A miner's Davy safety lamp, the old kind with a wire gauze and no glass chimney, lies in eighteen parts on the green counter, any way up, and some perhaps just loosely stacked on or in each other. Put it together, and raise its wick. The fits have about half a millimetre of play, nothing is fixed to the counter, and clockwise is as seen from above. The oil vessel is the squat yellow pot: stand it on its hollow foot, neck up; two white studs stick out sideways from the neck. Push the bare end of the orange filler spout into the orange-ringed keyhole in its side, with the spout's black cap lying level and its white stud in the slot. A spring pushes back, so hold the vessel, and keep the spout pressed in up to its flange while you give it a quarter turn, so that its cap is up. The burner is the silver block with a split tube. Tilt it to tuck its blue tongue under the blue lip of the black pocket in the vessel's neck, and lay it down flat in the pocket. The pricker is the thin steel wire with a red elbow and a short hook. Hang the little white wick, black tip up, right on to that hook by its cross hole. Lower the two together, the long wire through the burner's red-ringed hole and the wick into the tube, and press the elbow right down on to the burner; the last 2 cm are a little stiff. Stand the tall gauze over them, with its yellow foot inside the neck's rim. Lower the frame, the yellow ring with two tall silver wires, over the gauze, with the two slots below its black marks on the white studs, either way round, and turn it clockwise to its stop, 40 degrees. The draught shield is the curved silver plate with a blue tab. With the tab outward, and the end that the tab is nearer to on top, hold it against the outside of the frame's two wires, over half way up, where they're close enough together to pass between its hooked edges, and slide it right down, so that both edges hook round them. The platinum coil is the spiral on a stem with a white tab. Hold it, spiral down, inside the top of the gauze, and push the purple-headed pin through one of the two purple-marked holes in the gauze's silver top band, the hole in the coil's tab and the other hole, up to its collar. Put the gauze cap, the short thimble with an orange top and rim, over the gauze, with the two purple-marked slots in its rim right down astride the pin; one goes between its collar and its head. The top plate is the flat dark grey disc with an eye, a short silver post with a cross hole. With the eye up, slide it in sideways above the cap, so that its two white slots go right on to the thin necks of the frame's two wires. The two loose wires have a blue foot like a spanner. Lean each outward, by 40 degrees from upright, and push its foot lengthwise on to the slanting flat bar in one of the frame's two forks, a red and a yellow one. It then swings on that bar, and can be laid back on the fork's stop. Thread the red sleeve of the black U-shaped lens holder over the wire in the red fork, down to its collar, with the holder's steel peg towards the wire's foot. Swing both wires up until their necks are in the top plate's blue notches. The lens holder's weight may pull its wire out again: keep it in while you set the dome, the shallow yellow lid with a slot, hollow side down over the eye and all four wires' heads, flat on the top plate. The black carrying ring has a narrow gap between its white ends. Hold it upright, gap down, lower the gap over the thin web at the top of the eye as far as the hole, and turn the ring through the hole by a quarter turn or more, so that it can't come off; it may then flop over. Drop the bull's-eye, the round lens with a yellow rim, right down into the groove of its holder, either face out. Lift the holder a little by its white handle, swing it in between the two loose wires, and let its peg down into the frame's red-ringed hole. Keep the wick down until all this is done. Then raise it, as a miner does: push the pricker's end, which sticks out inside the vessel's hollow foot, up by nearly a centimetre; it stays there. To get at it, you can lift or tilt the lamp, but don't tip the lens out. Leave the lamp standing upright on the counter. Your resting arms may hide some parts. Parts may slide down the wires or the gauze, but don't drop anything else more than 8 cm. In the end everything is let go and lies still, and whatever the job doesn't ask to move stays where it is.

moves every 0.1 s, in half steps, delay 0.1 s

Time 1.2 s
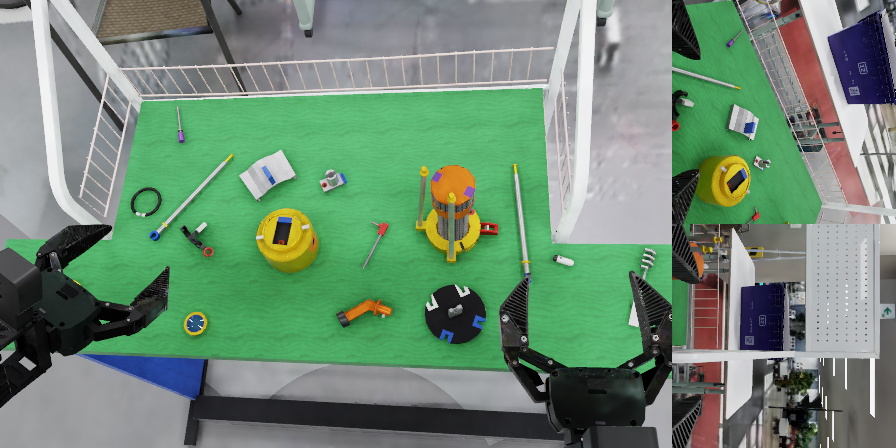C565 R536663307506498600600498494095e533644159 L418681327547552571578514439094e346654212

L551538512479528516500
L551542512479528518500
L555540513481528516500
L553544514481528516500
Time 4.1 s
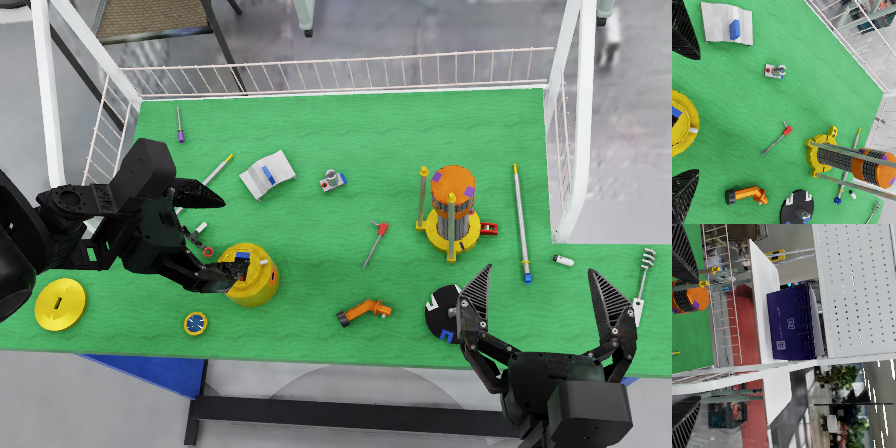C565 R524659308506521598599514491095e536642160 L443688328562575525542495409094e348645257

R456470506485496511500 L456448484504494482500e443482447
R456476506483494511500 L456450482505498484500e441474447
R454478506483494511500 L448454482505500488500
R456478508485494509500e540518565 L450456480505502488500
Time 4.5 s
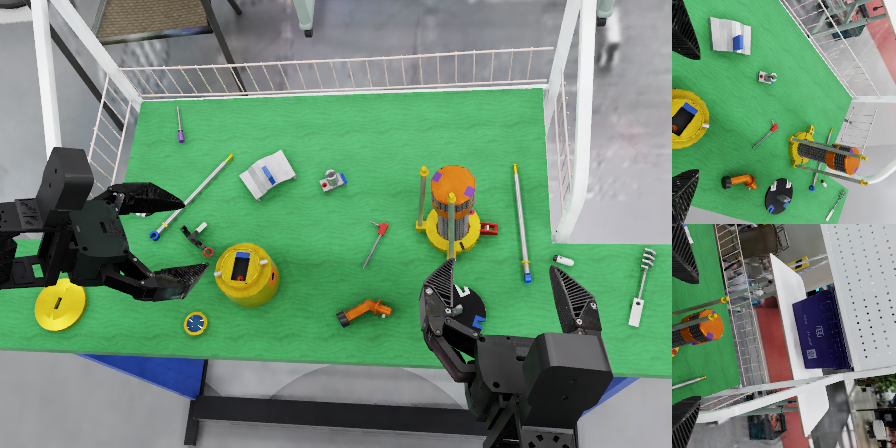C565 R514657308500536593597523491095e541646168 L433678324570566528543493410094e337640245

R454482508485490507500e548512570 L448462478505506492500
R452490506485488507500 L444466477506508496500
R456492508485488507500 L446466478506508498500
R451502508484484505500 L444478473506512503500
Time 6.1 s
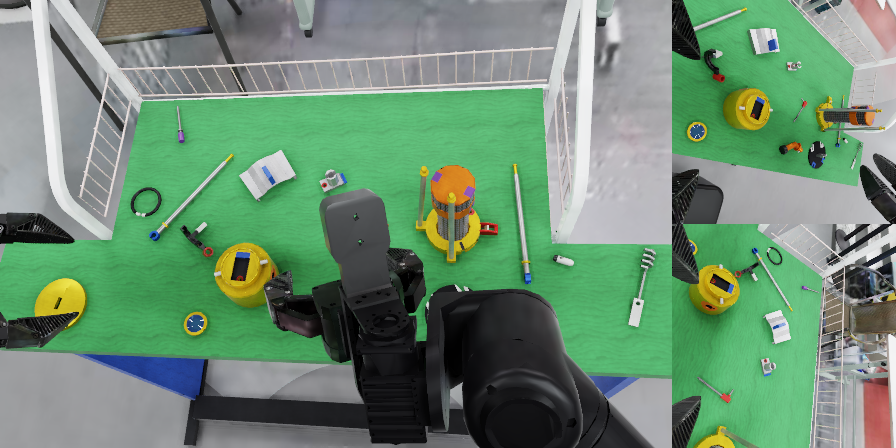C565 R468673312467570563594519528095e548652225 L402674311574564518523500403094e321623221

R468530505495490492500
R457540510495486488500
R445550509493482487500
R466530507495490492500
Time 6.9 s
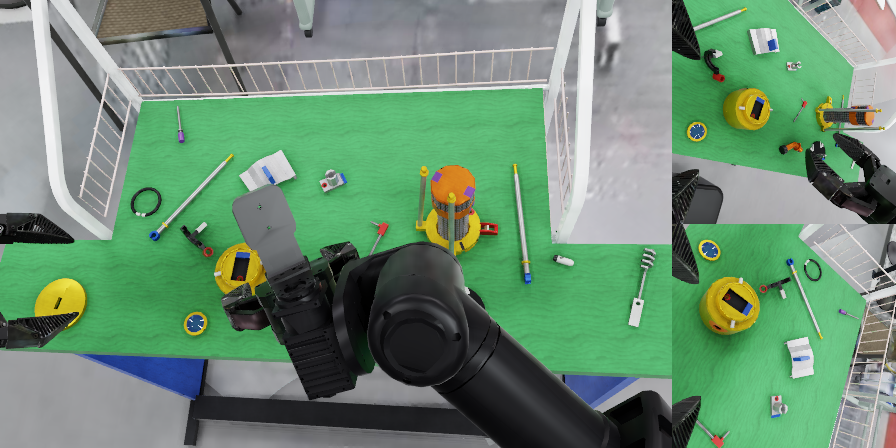C565 R452688316468579552590508543095e536654241 L402674311574564518523500403094e321623221

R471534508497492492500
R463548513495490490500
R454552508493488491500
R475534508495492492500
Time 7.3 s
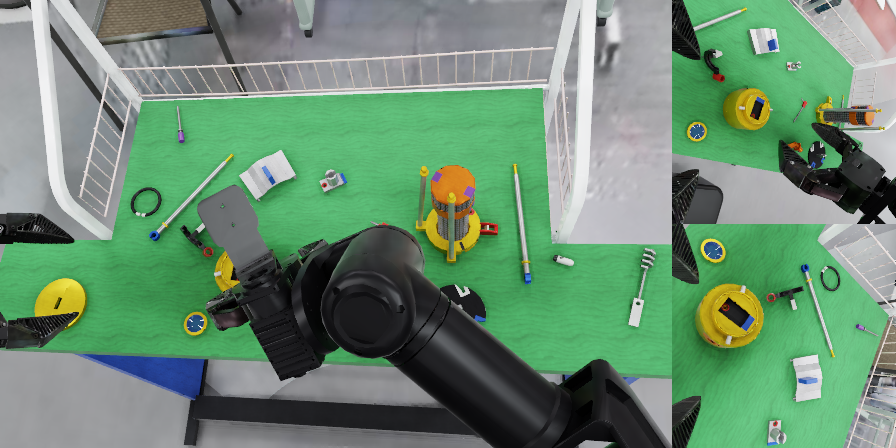C565 R445697318470583548587504548095e529653247 L402674311574564518523500403094e321623221

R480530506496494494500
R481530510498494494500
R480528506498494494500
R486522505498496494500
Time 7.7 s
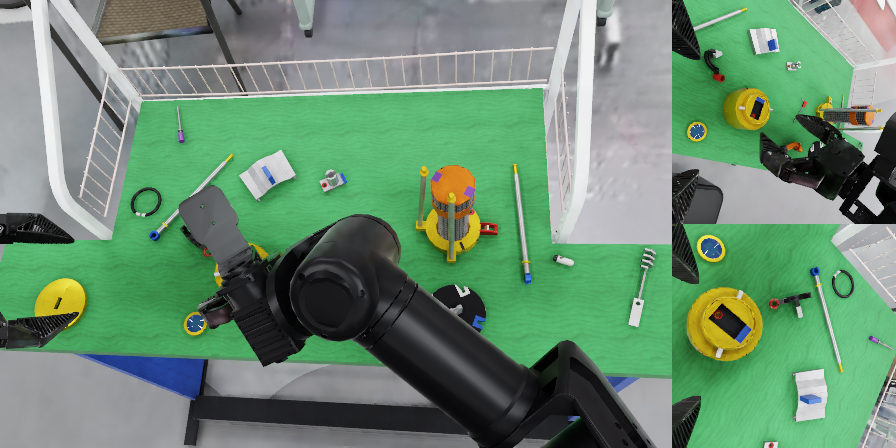C565 R441703320471585544585502552095e524652251 L402674311574564518523500403094e321623221

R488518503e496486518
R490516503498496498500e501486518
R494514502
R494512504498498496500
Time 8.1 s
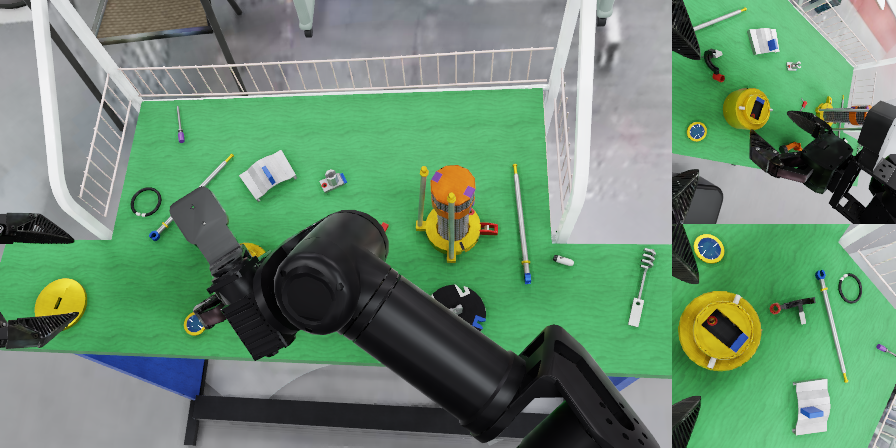C565 R439706320472586543584501554095e523651254 L402674311574564518523500403094e321623221

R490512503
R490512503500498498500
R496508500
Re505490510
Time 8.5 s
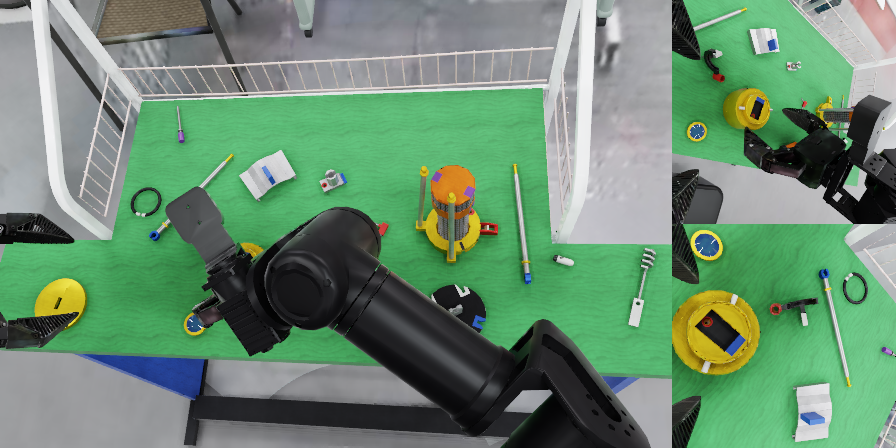C565 R437708320473587542584500555095e522650255 L402674311574564518523500403094e321623221

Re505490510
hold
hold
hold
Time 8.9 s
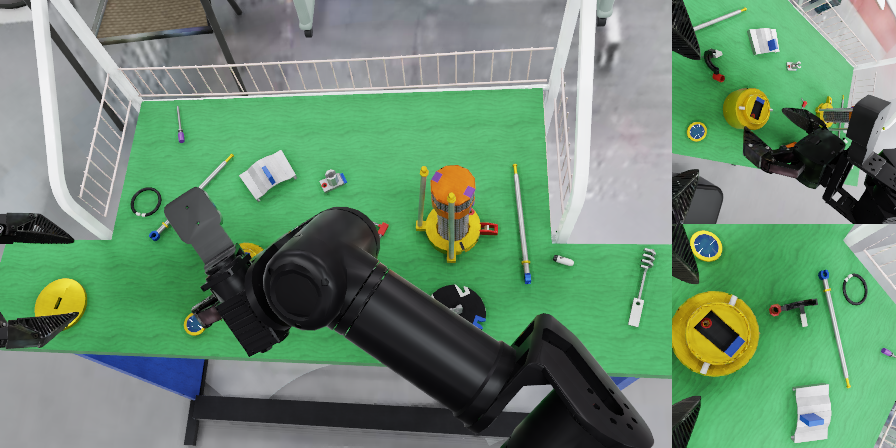C565 R437707321473586542584500555095e522650256 L402674311574564518523500403094e321623221

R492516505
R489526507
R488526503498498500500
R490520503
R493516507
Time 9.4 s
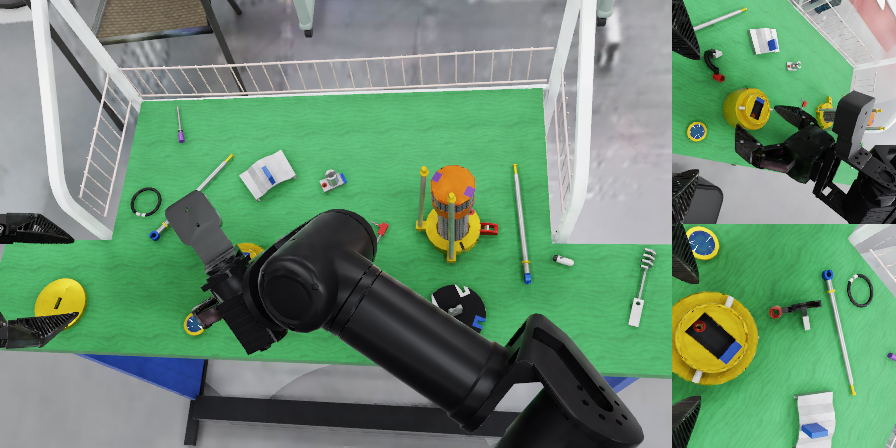C565 R435713322472587541583501555095e520649256 L402674311574564518523500403094e321623221

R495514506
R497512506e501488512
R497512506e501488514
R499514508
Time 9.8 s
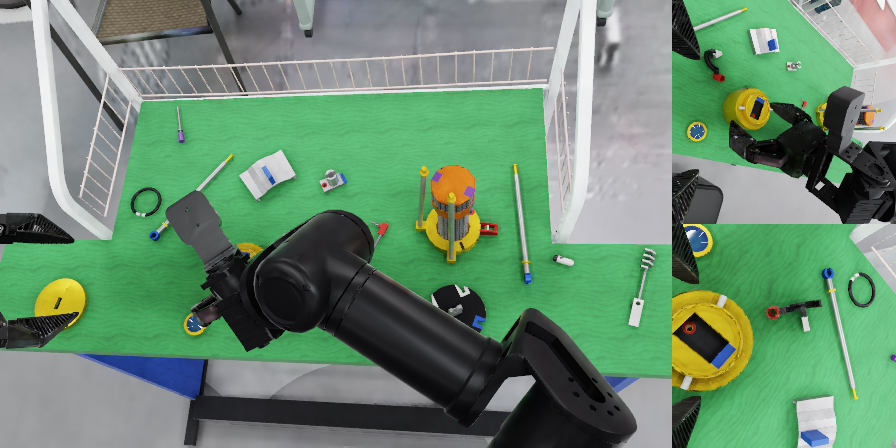C565 R434715323472587541583501555095e520649257 L402674311574564518523500403094e321623221

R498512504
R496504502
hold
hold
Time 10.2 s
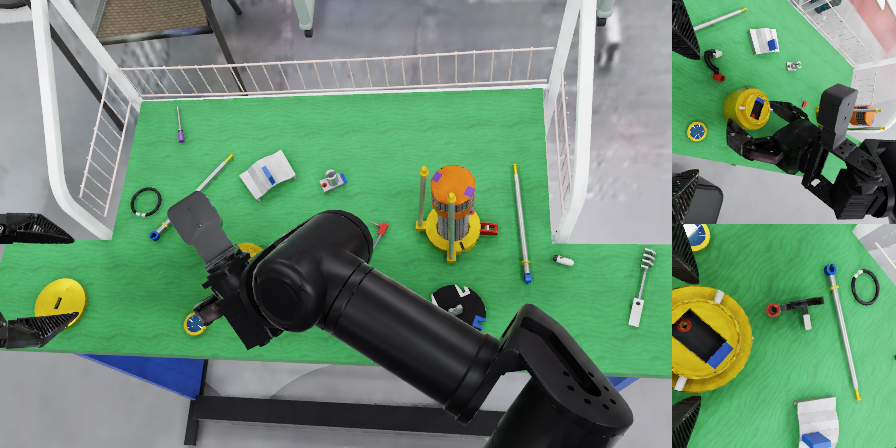C565 R434716324472587541583501555095e520648258 L402674311574564518523500403094e321623221

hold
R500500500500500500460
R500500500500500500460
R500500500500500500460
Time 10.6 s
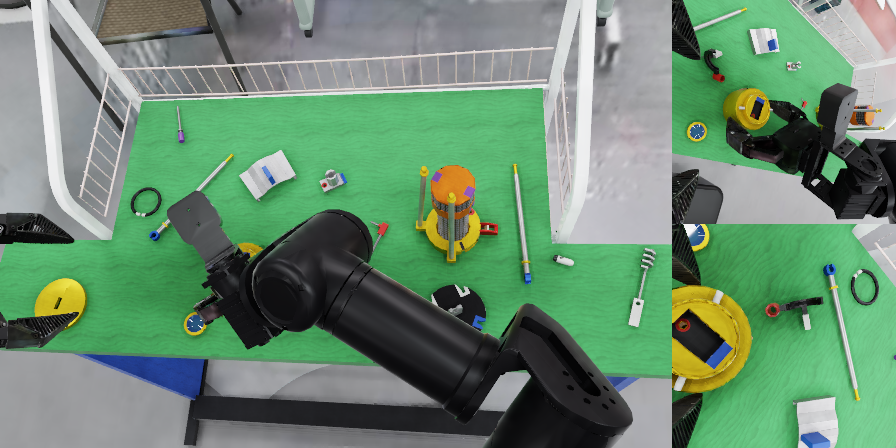C565 R434716324472587541583501555080e520648258 L402674311574564518523500403094e321623221

R500500500500500500460
R500500500500500500460
R500500500500500500460
hold
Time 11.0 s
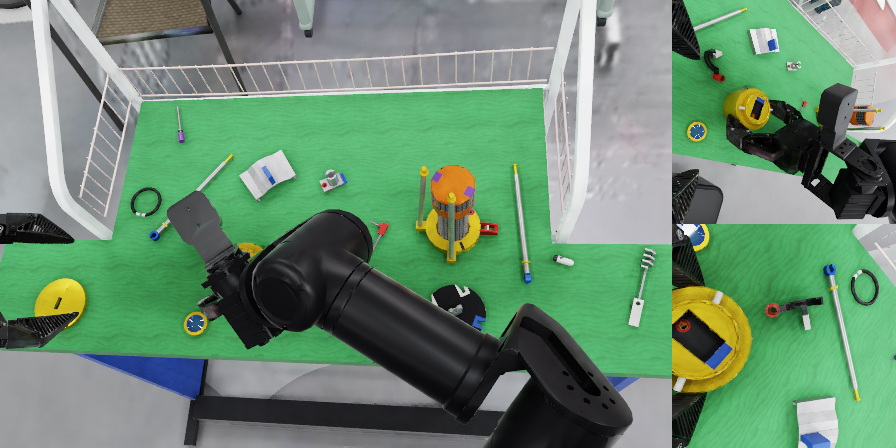C565 R434716324472587541583501555080e520648258 L402674311574564518523500403094e321623221

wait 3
R500484500
R500468500
R498452504
R497444510
R497462508
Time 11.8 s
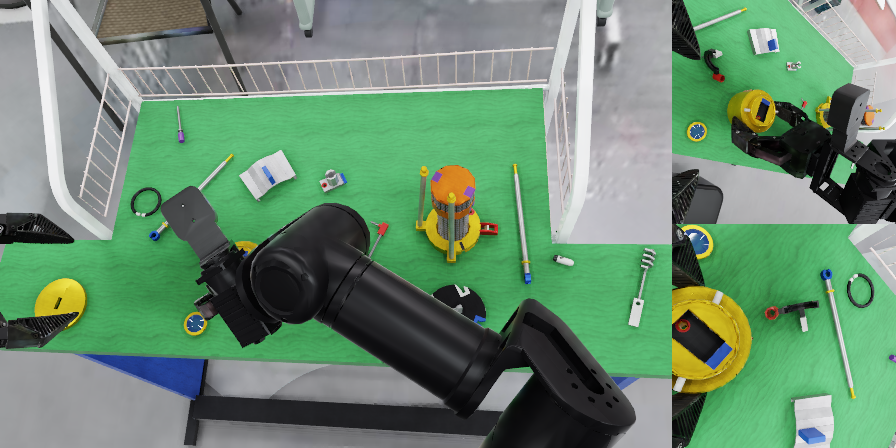C565 R434709323473587540583501555080e520647259 L402674311574564518523500403094e321623221

R497480506
R498492502
R498494504
R498494504
R498494504
R498494504
R498494504
R498494504
R498494502
R498496502
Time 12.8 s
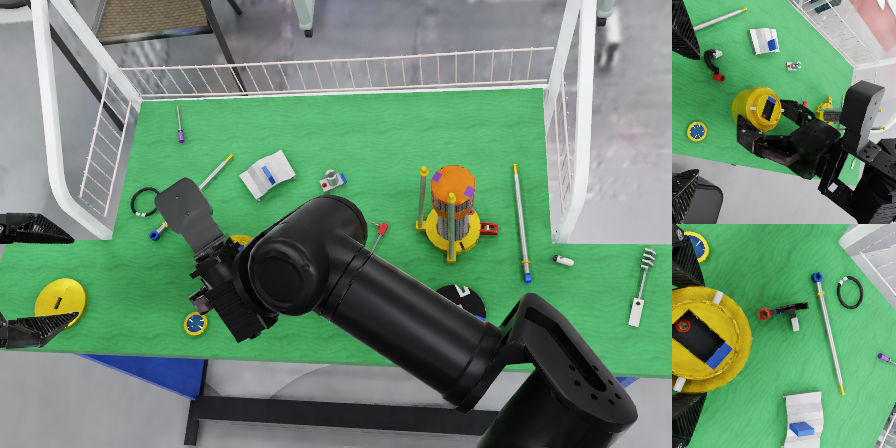C565 R434708324472587541583501555080e520647260 L402674311574564518523500403094e321623221

hold
hold
R519484486494500502490 L528510498498496502460
R540470473489502507490 L556520497496490502460
R535478487492502505490 L546512492496494502460
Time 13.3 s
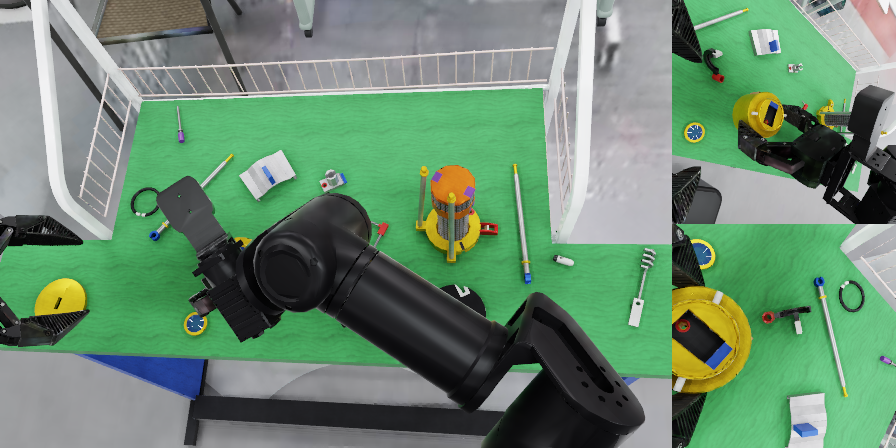C565 R438705321470588537583505555080e523646259 L408676312573565520527499404076e322624223

R531476483494502504490 L544514494498496502460
R536466469491500509490 L558522497498492502466
R550460472491500511490 L569528490496492502476
R531476483495500506490 L544514494498496500487
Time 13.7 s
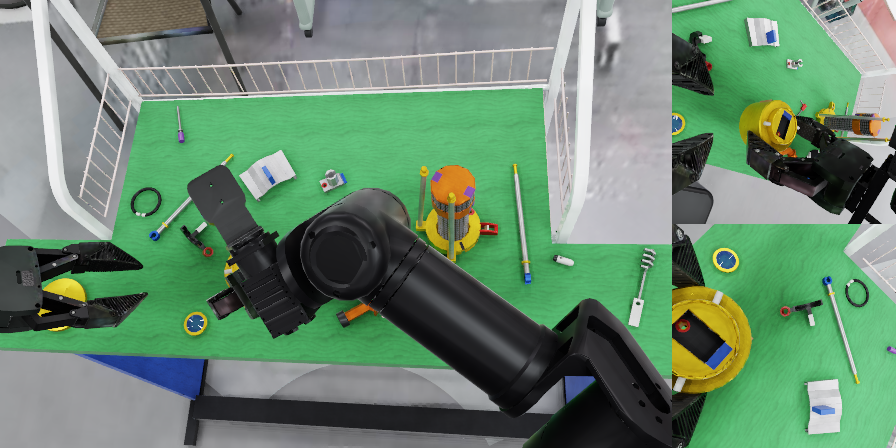C565 R446698316465588532583514554080e532645256 L419681310571567523533498406028e324628228

R527474484497500506490 L544514494500498500495
R534462471495498510490 L554524498500494502500
R548456474495498512490 L570528492498494500500
R527472484497498508490 L542514497
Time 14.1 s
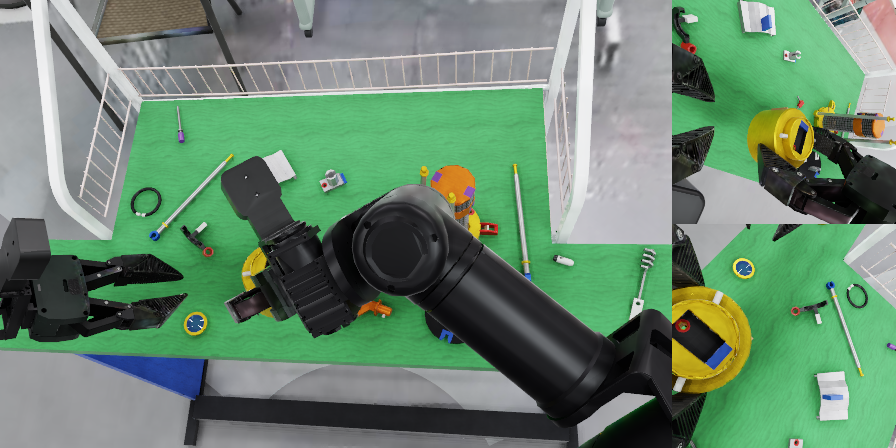C565 R453691311459587528581521554080e541642252 L429686310569568525537497407026e330636233

R527472484501498508490 L542514495
R534460475501496512490 L554526499500496502500
R546452476501496514490 L568532492498496500500
R525470486501498510490 L540516495
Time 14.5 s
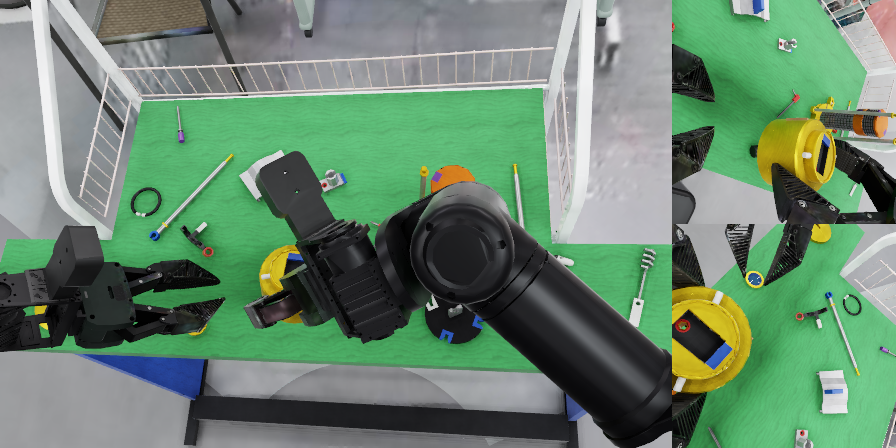C565 R459684308452583528578527556080e549639247 L439690309568568527539497408026e336644236

R527470488505498508490 L538520497500498502500
R534460479505494512490e553470459 L550530500
R549450482509492513490e562460451 L567534488500498500500
R529468490507496507490 L536520497
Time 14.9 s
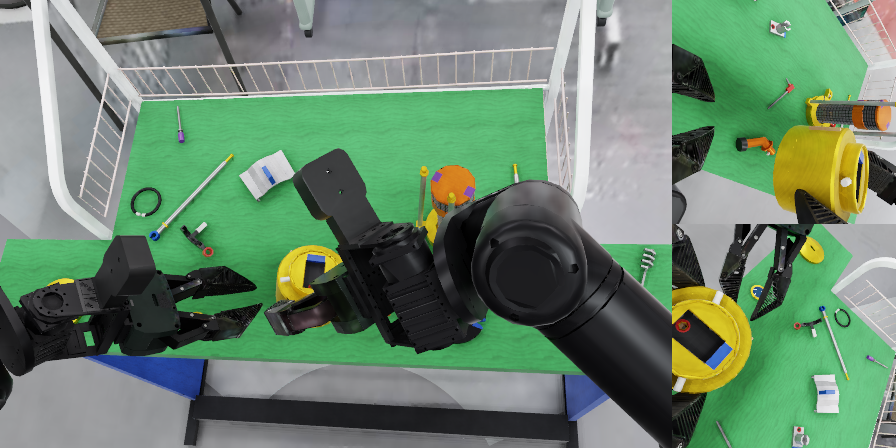C565 R466675305444577529574530561080e559634238 L450696308567568528541498409026e345651238

R527472490508494505490 L540522495
R537462487513490509490 L550530500502498500500
R553454492515490509490 L565536489
R530472494509494507490 L538522495
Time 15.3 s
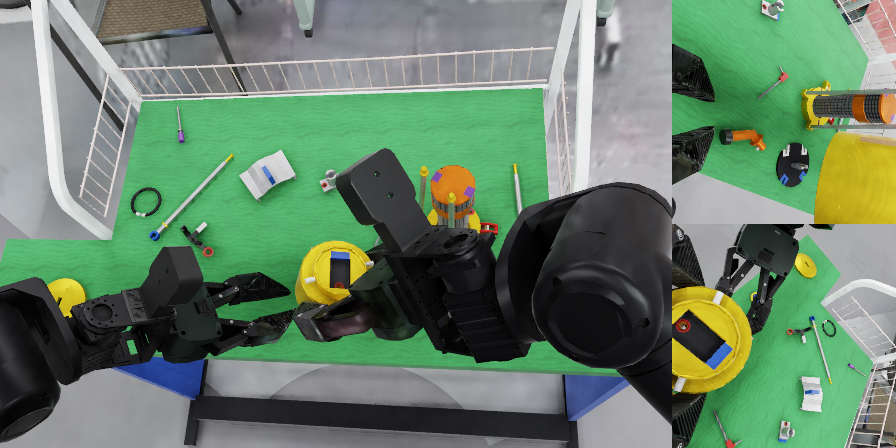C565 R473668303438572531568529567080e565630230 L459701307567568530542498409026e352656239

R528482496510494503490e529470459 L538520497502498500500
R536482493514488503490e536458445 L550528500
R548478498518486502490 L565536487502500500500
R526486496510492503490 L536522497
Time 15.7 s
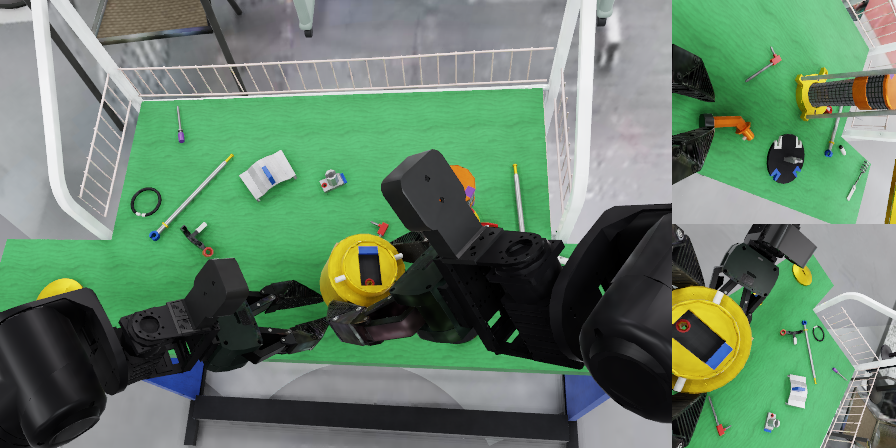C565 R481664303434567534561523575080e572620219 L470707306567567532543500410026e359660240

R538498497514490499490 L512508497
R558500499522480498490 L498500504
R546506496512486497490
R542520495508488495490
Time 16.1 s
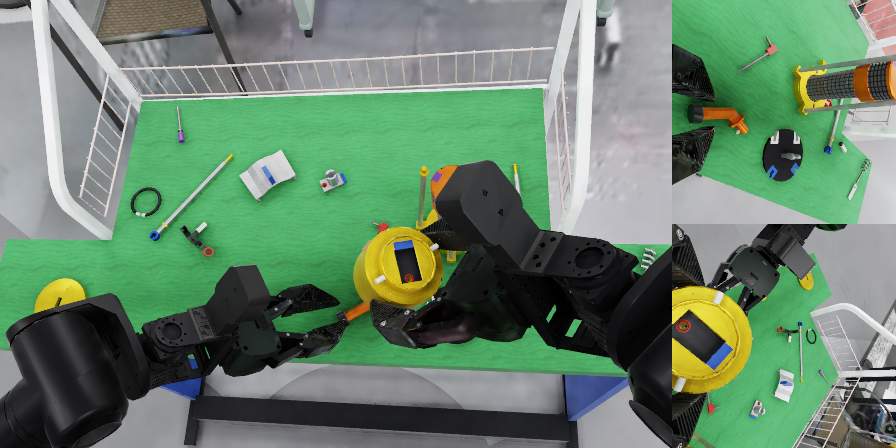C565 R489664303431564534554515583080e576611210 L471707306567567531543500410026e361661240

R552522500514484495490
R556530499511486493490
R542528497506490498490
R520514500
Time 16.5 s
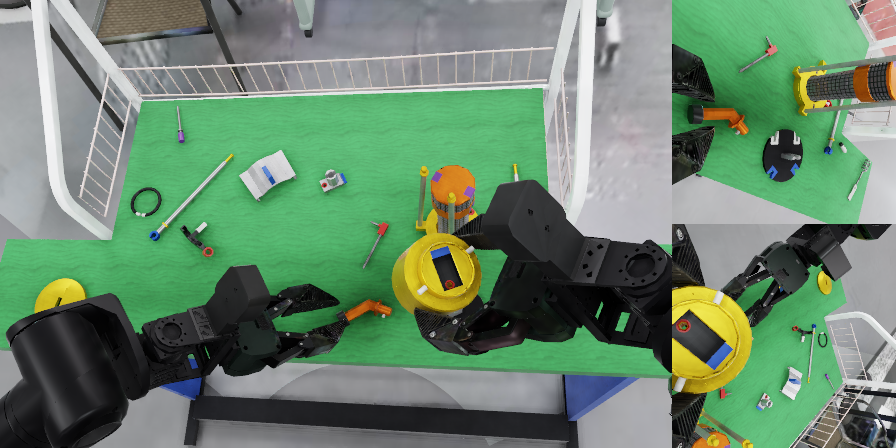C565 R499668303430563532545505589080e577607206 L471707306567567532543500410026e361661240

R506506501
hold
hold
hold
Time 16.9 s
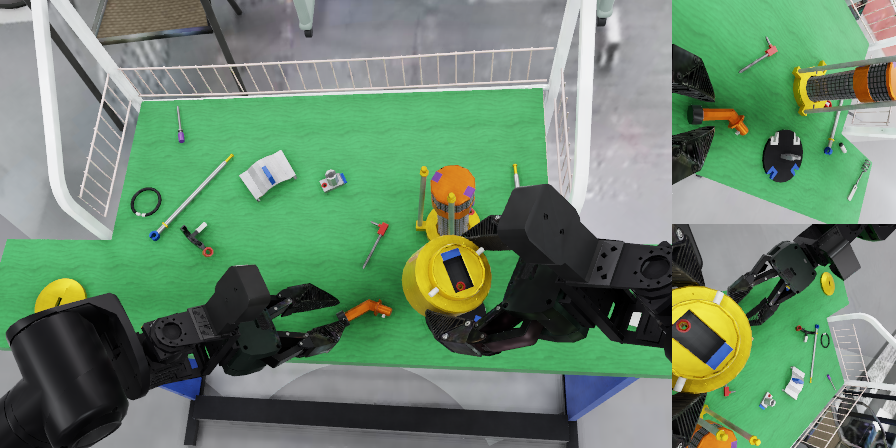C565 R499669304430563534547505588080e576610206 L470707306567567532543500410026e359661240

hold
R478518506502510502490 L485486493
R457538512504518504490 L471472486
R440548505500516502490 L463466493498500498500
R438546507498516500490 L464468501496500496500
R439540513500514500490 L463468509496500494500
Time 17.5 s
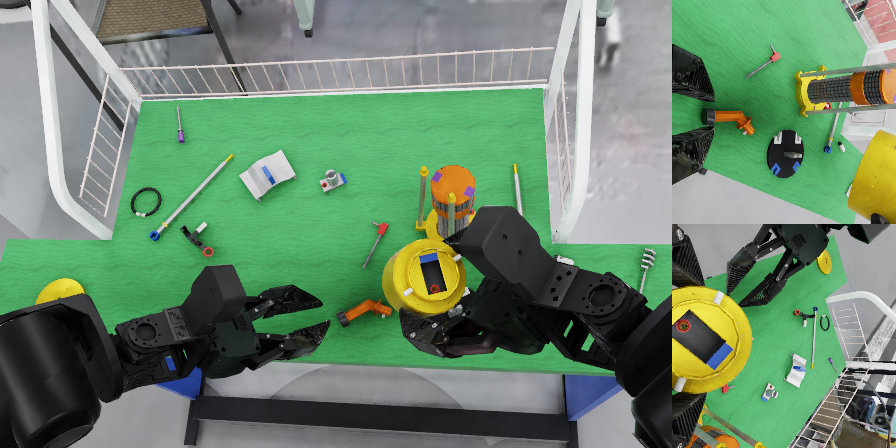C565 R489679307436563544559504581080e573620209 L463701305568567530543498410026e354658239

R439542515496510496490 L454464508494500495500
R441542517493506493490 L447460510494500495500
R442536521495504492490 L445458511496500494500
R444540521495502490490 L445458509496500496500
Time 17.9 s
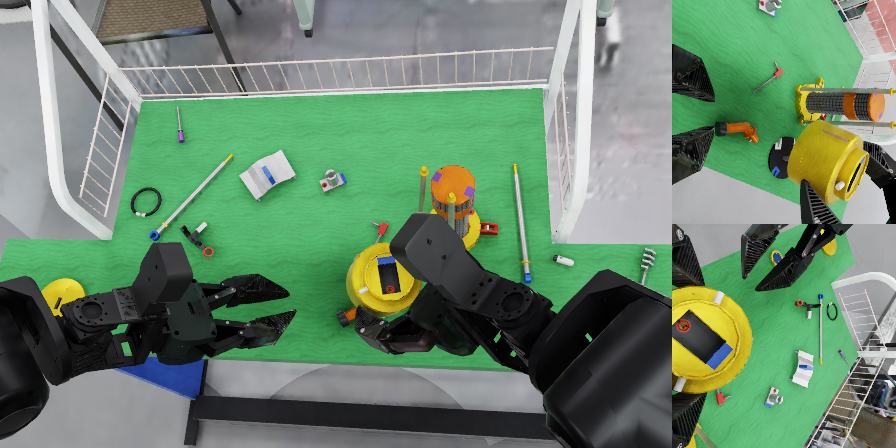C565 R479687310441567545563504577080e566634216 L453694307570566527542493410026e348654238

R446542521493498487490 L442458507496502496500
R446542521491498487490 L442460507
R446542525493494487490 L440464507500500498500
R448544524491490485490 L440464505500502498500
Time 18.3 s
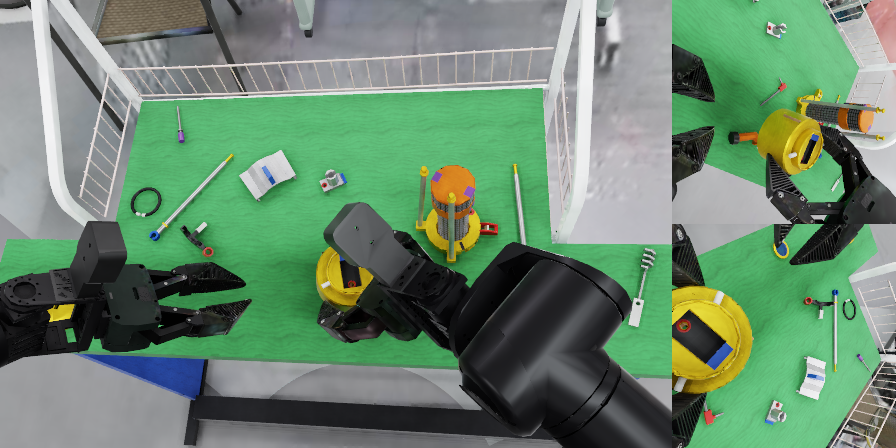C565 R469696315448575540563502578080e555644230 L442686308572565525541490409026e339647236

R450544524491488483490 L438466505500502498500
R452540528493486485490 L438470505500504500500
R456540528491486485490 L434474503500506502500
R462538529493488485490 L434476505502506502500
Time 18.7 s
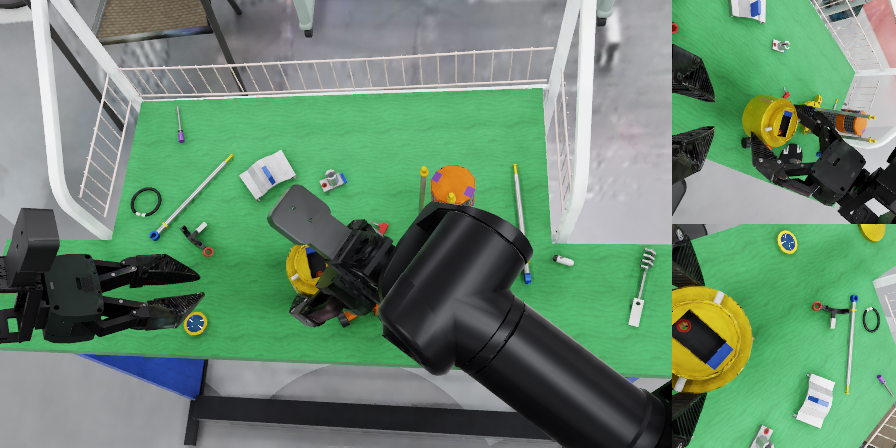C565 R459705320453583530555501583080e544645245 L429679309573565522537490408026e330638231

R470530525495490488490 L434482505504508502500
R481526518495494492490 L430488506504510502500
R485520517498496494490 L430490508504508502500
R491516509 L436494507506508501500
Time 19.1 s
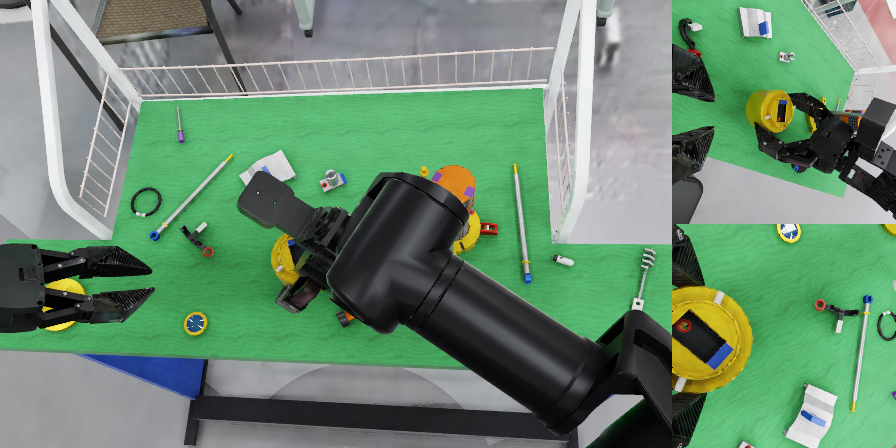C565 R455710325457587526551500586080e537643254 L415675310573565520531494405026e324628227

R496512502e501490508 L448498506506510501500
R500512498e504492506 L458500503506508500500
R502508502 L466498505504506500500
R500508502 L472500502502504500500
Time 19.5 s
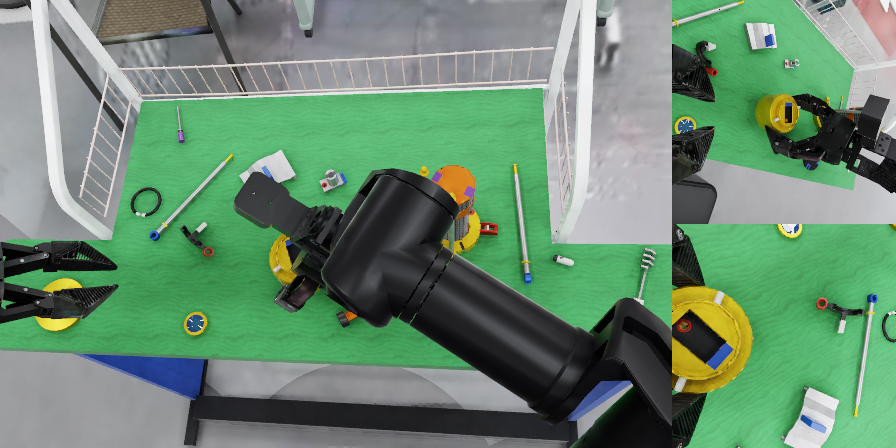C565 R454712325458587525551500586080e537642256 L406675311575564518525498403026e322625222

R500506500 L478498504504504500500
R500504500 L482500501
L490500501
R500508498
